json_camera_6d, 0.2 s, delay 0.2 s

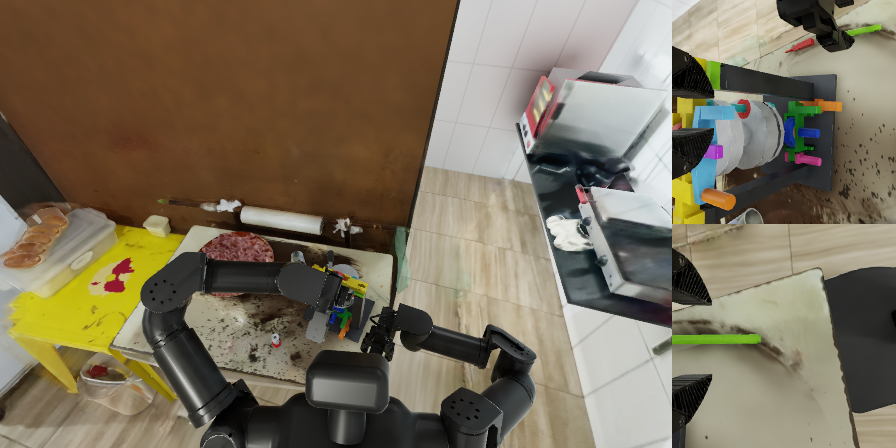R 141 463 1132, -2 68 73, -93 -28 23, 58. L 16 221 1002, 17 24 96, -93 -28 23, 25. Camera 1207, 2 -68 -73
{"right": {"position": [0.141, 0.463, 1.132], "rotation": [-0.364, 0.677, -0.640, -0.931, -0.280, 0.233], "gripper": 0.058}, "left": {"position": [0.016, 0.221, 1.002], "rotation": [-0.328, 0.928, -0.178, -0.930, -0.284, 0.233], "gripper": 0.025}}

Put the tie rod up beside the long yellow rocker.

{"right": {"position": [0.140, 0.484, 1.152], "rotation": [-0.358, 0.667, -0.653, -0.934, -0.269, 0.237], "gripper": 0.036}, "left": {"position": [0.015, 0.221, 1.003], "rotation": [-0.329, 0.927, -0.178, -0.930, -0.285, 0.233], "gripper": 0.026}}
